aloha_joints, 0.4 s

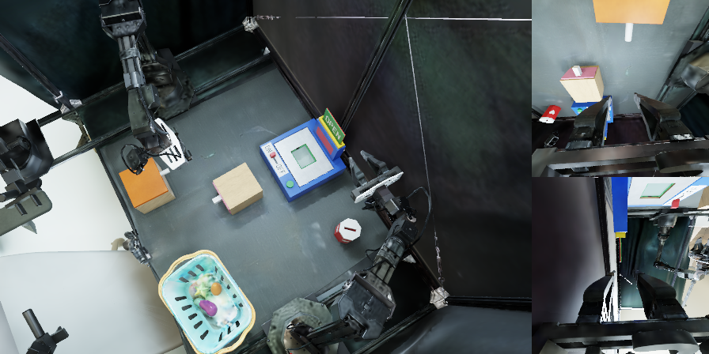R joints -71 16 18 94 67 57, 374 -124 239, 3 99 -17, -100 3 -1, 30. L joints -17 -4 13 11 84 69, -39 152 202, 21 1 -98, -4 100 0, 44. Camera -33 -301 1193, 15 26 -95, 86 -50 0
[-0.290, -0.073, 0.229, 0.196, 1.470, 1.199, 0.74, -1.243, 0.276, 0.313, 1.643, 1.168, 0.989, 0.50]

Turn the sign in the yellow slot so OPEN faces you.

[-0.290, -0.073, 0.229, 0.196, 1.470, 1.199, 0.74, -1.279, 0.244, 0.349, 1.617, 1.192, 1.003, 0.50]
